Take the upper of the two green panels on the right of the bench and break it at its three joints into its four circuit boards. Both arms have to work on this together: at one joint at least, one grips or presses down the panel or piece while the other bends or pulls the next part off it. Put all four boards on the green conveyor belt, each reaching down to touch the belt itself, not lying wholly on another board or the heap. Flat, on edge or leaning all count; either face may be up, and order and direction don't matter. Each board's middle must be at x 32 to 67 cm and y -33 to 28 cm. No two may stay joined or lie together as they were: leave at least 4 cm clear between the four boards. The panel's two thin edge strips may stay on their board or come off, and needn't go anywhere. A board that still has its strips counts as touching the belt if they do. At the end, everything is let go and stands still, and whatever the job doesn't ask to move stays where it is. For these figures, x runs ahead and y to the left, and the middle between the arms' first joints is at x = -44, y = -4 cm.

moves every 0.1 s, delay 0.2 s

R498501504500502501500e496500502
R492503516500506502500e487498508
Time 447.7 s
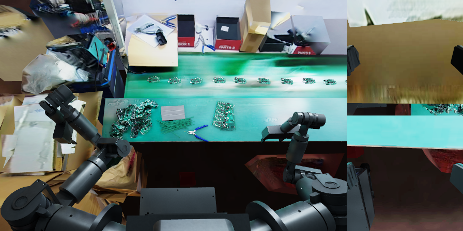C565 R639803352501600499600499504096e647785300 L374771349500600500502500600096e420755326

R484506529500510503500e474496516
R476509540500513504500e462493522
R468511546499515504500e453488526
R459511549498515504500e446481530
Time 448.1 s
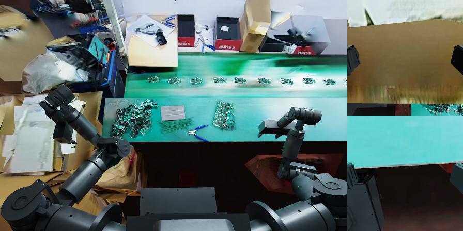C565 R634805361498600499600502492096e639783304 L374771349500600500502500600096e420755326

R450509550497512502500e442474531
R442506546497509500500e440468530
R438500541498506498500e441463526
R435497534498502496500e444460522
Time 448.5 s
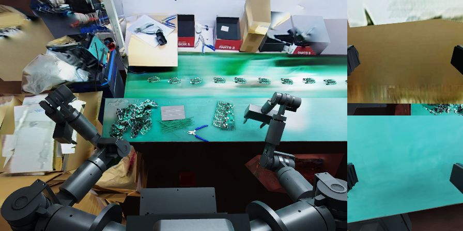C565 R616811382495600496595503470096e616774316 L374771349500600500502500600096e420755326

R434492529500498494500e449460516
R441487524501496494500e457461512
R449487517502496495500e465467507
R461488511503496496500e474476503
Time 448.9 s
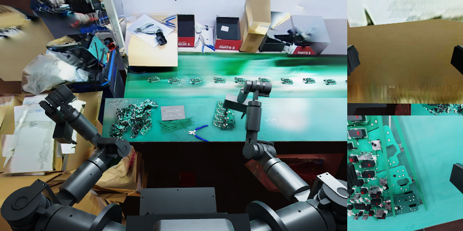C565 R589809396503600495595495468096e593758324 L374771349500600500502500600096e420755326

R477492506502497497500e485486501
R491497502e495494501
hold
hold
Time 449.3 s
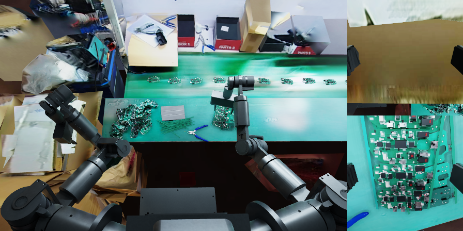C565 R575805400509600499596491472096e583749326 L374771349500600500502500600096e420755326

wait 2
R500503500
R500505500
R500508499
R499511499
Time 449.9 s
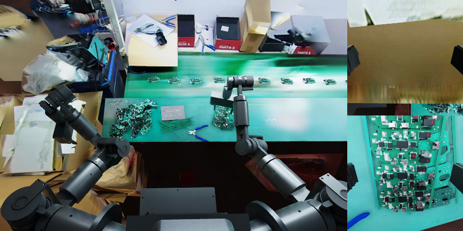C565 R574806401509600499596491473096e583749326 L374771349500600500502500600096e420755326

R499512500
R500511500
R500509499499500499500
R500508499
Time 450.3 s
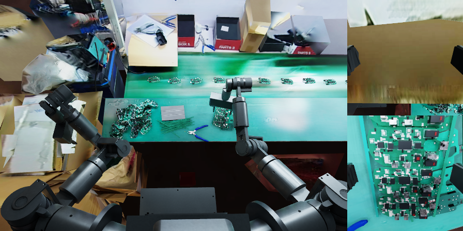C565 R574810401509600499596491473096e583750325 L374771349500600500502500600096e420755326

R501506500
R501505500500500499500
R500505500499500498500
R500504500499500497500
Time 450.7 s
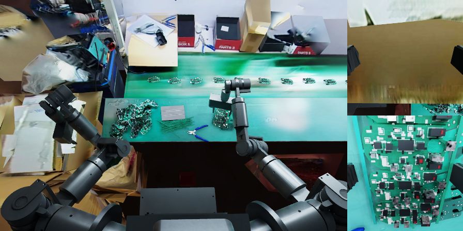C565 R574813400510599498596490473096e584750325 L374771349500600500502500600096e420755326

R500503501
R500503500
hold
R500502500
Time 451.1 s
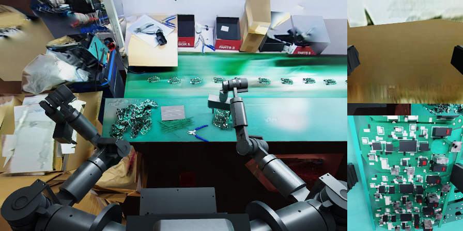C565 R574815400513599497595487473096e584750326 L374771349500600500502500600096e420755326

R500501500500500499485
R500500500500500499485
R500500500500500500492
R500500500500500500493
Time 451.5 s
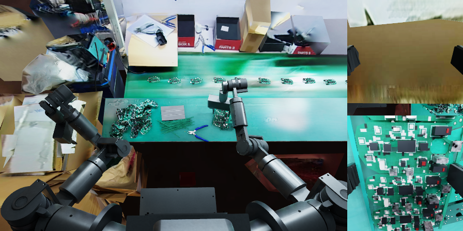C565 R574816400514599497595486473089e584750326 L374771349500600500502500600096e420755326

R500500500500500500493
R500497500
R500493500
R498491499500498501490
R495490498500497501490
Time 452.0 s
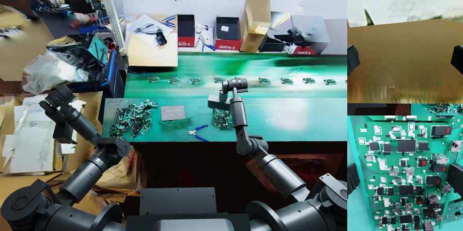C565 R574815400514599497595486473089e584750326 L374771349500600500502500600096e420755326

R492492496500496502490
R490493495500494503490
R490494494500494503490
R489494494501494504490
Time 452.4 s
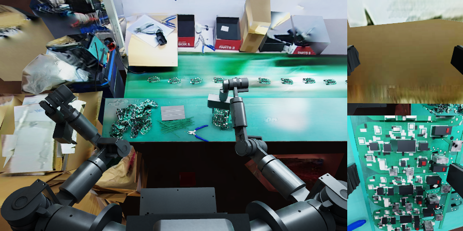C565 R572811399511599498597488478088e582750325 L374771349500600500502500600096e420755326

R493496496501496502490
R487491492500493504490
R477484487501487507490e495507491
R474482486501486508490e495507491
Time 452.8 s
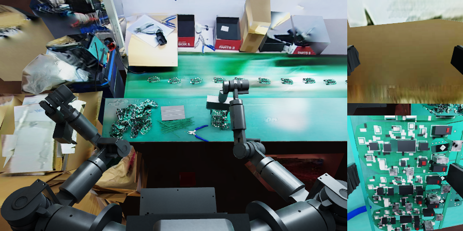C565 R567808396506600499599494487088e580751322 L374771349500600500502500600096e420755326

R476482486501486508490
R475482486501486508490
R474482486501485508490
R474482486501485508490
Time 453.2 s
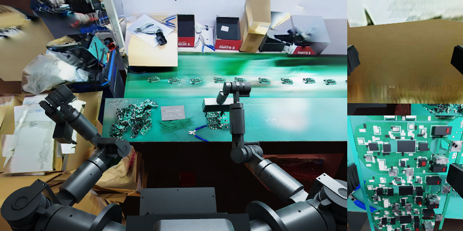C565 R557800390494600500599506508088e577753318 L374771349500600500502500600096e420755326

R475482486501486508490
R475481486501486508490e500501499
R474482486501486508490e501501500
R482486490501489506490
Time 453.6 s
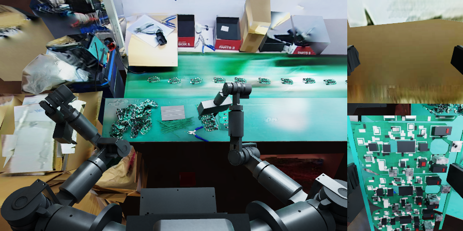C565 R545791383481598499593519531089e574753315 L374771349500600500502500600096e420755326

R486489492501492504490
R493495496501496502490
hold
hold
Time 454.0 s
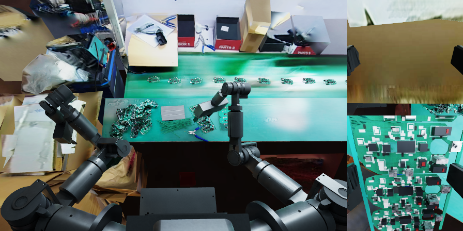C565 R538786379473596496586525545089e573753315 L374771349500600500502500600096e420755326

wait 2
L501499503501501500500e500500500
L504497512505503501500e501501498
L509493522509505502500e502503496
L516489529512507503500e503504494
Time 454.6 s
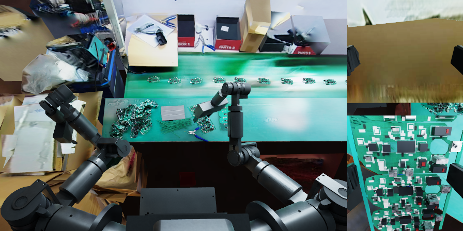C565 R537786379473596496585526545089e573753315 L374771350500600502503498600096e420755326

L524485535515509502500e504505493
L534481537516511501500e504505492
L543479534516513501500e504506492
L550478529515515500500e505506491
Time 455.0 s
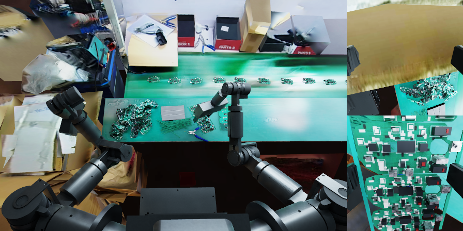C565 R537786379473596496585526545089e573753315 L383765365498597522516478596096e421757324

L555479523513515498500e505504492
L555482515510514497500e504504493
L549486508508512497500e504503494
L538490503505509498500e503503495
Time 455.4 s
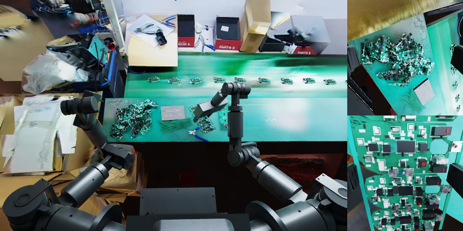C565 R537786379473596496585526545089e573753315 L406756377507590543535458583096e423759320

L523495500502506499500e502501497
L507498500e501501498
hold
hold
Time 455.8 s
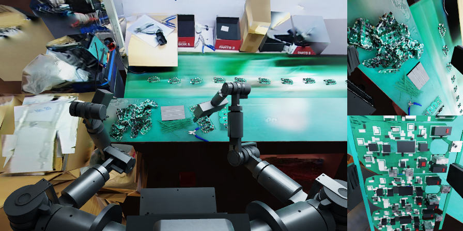C565 R537786379473596496585526545089e573753315 L419752379515587547544451576096e424759319

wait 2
L502500501e500501498
L507502505502502500500e501503496
L513504511504506501500e501506493
L520506515505509501500e501507492
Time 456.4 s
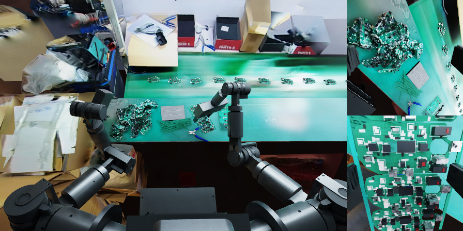C565 R537786379473596496585526545089e573753315 L420752380515586548544451575096e425760318

L528508518505510500500e501509490
L536510519506512500500e502511488
L543512519507514500500e502512485
L549515518508515498500e502514483
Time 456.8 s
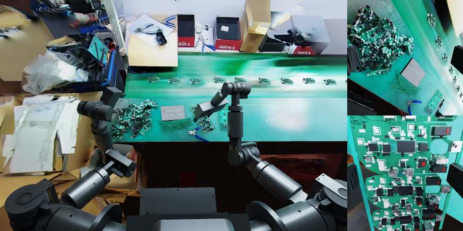C565 R537786379473596496585526545089e573753315 L431755387522582553554445563096e425763314

L555517515508516496500e502515480
L561518510508516495500e502514480
L564519505507515494500e502514478
L566521500507515492500e502514478
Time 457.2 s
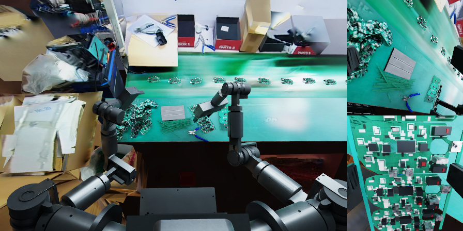C565 R537786379473596496585526545089e573753315 L454761396539573556564435541096e426769307

L567519496507514490500e501514476
L564520490505513489500e501513477
L561518487505511488500e501512477
L557517484504509488500e501511476
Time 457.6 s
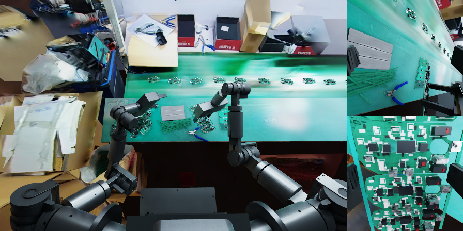C565 R537786379473596496585526545089e573753315 L484768397560559553561422518096e427775297

L551516483503507487500e501510477
L544514483502505487500e500509478
L538514483501503489500e500507480
L532512484500502490500e500506482
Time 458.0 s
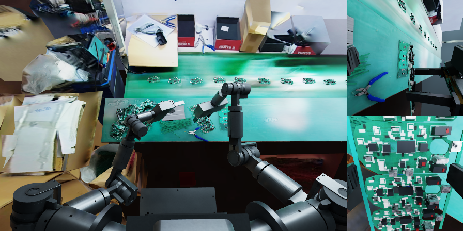C565 R537786379473596496585526545089e573753315 L509775390577542548545411505096e427780287

L525511486500501491500e500505483
L519510489500500492500e500505485
L515509490499500494500e500503488
L510507493500500496500e500502492
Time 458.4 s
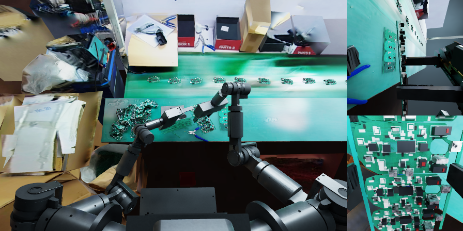C565 R537786379473596496585526545089e573753315 L522779385584528547530405503096e428783279

L505504496e500502495
L502502498e500501498
hold
hold
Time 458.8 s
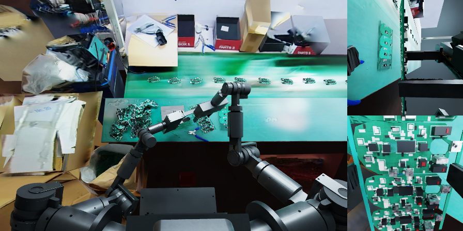C565 R537786379473596496585526545089e573753315 L526781382585524547525403503096e428783276

hold
hold
L503501501499500499460
L505501501499500499460
L505501501500500500460
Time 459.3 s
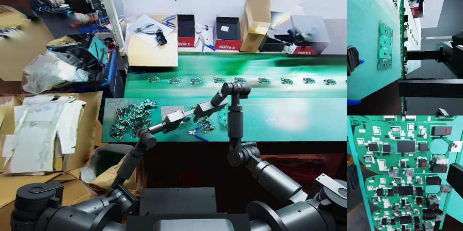C565 R537786379473596496585526545089e573753315 L526781382585524547525403503083e427784276

L505501501500500500466e484504512
L505501501500500500486e480505514
L504503500
L503501501
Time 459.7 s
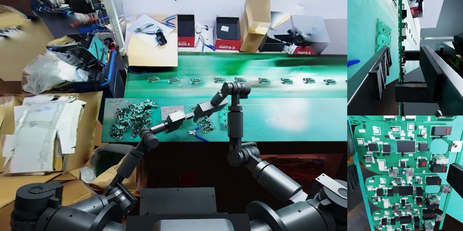C565 R537786379473596496585526545089e573753315 L529782383585523547524403504028e425784278

L503501501
L503500500e488502510
L503500500e485502512
L502502500
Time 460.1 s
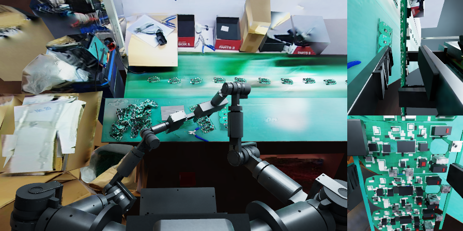C565 R537786379473596496585526545089e573753315 L530782383585523546524403504026e424784281

L502501501
L502500501
L502500500e492500507
L502501500e490501508
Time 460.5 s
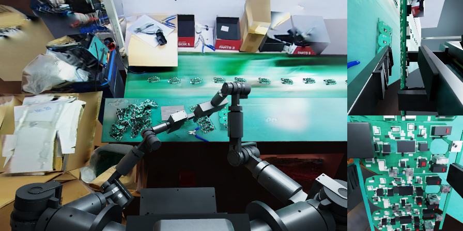C565 R537786379473596496585526545089e573753315 L531783383585524546525403504026e420784284

L501502501
L502500501
L502500500
L502500500e494500506
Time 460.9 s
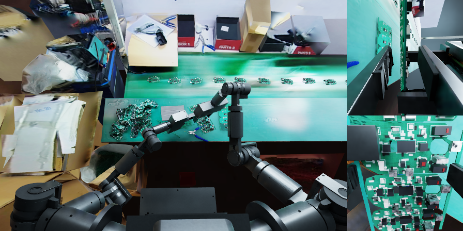C565 R537786379473596496585526545089e573753315 L532783383585524546525403504026e418784286

L503500501e493499508
L502501501
hold
L500500500500500500474
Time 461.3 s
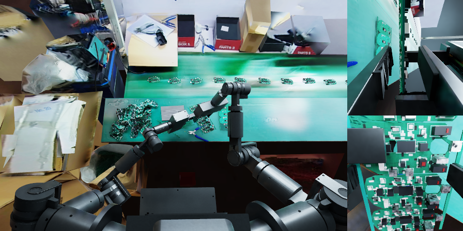C565 R537786379473596496585526545089e573753315 L533783383585524546525403504026e417784287

L500500500500500500474
L500500500500500500494
L500500500500500500494
L500500500500500500494
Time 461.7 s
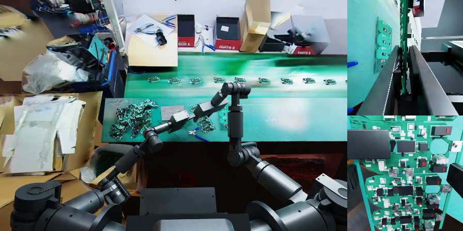C565 R537786379473596497585526545089e573753315 L533783384585524546525403504007e417784288

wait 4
R500499500500500500514
R500499500499500500508
R502493501
R505486501
R505484501500503502500e507499507
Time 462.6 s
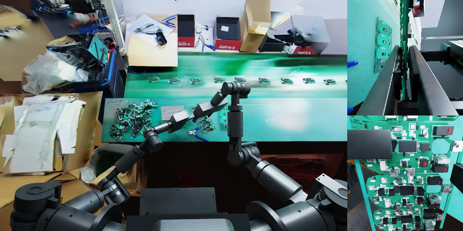C565 R537785379473596496585526545096e573753315 L533783384585524546525403504007e417784288

R504484502500506504500e508501507
R504488502498511506500
R501492501497514509500
R499494500497515510500
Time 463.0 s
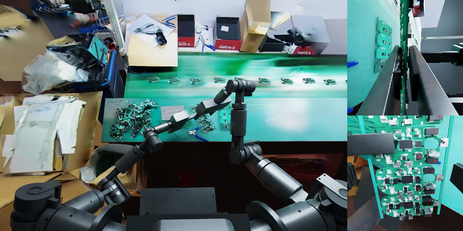C565 R539779379469595497587530539096e575752317 L533783384585524546525403504007e417784288

R499494499497515510500
R499494499497515510500
R499494500497515509500e503511492
R502494501497515509460e506512494
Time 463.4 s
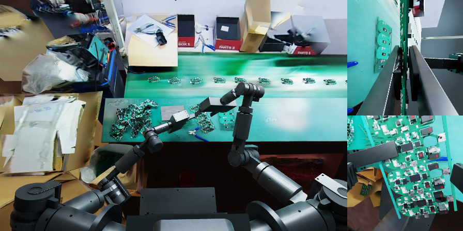C565 R539775380454589502588545516096e574755314 L533783384585524546525403504007e417784288

R507494504497515509460
R508492505497515510460
R509491506497515510470
R509491506497514509490
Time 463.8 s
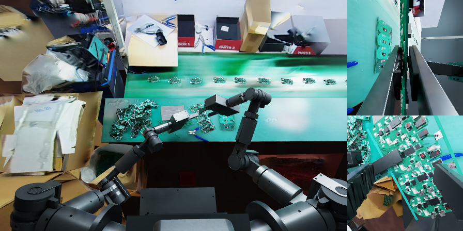C565 R541772381443582511582557493050e575758310 L533783384585524546525403504007e417784288

R509491506498514509500e506509495
R510491507498515510500e507511495
R512493507497515509500
R509492506497514509500
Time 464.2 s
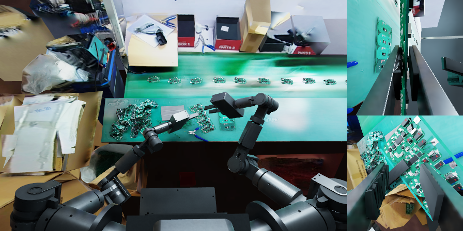C565 R545768384435573522568568474031e574760307 L533783384585524546525403504007e417784288

R508491505497514510500
R507493502497515510500e502511487
R505495500497515510500e504515483
R505497498497514509500
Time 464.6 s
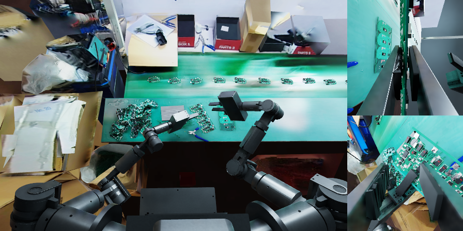C565 R549764387432564535549576457031e572762303 L533783384585524546525403504007e417784288

R504496498497514509500
R503496498497515510500e500512478
R503496497497515510500e504516477
R505499497497514509500
